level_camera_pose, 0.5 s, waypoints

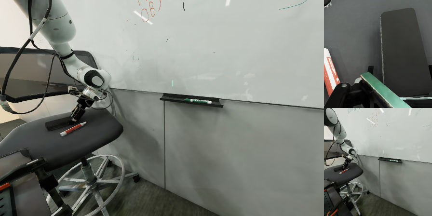R -526 286 519, -53 71 -46, -65 1 76, 76. Camera 302, -1 38 93, 100 2 0
R368572380447571454435501576076

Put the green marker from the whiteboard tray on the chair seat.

R370562380448572454434500575076
